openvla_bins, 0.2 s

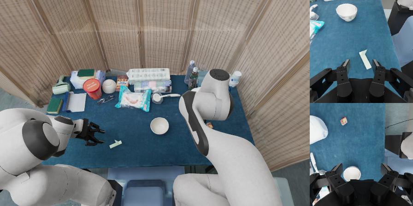R 211 72 905, -4 53 85, -6 85 -53, 85. L -310 198 1058, 70 33 63, 5 86 -50, 49. Camera 1122, 1 -52 -85

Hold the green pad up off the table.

128 128 128 128 128 128 255 128 144 137 128 132 111 139
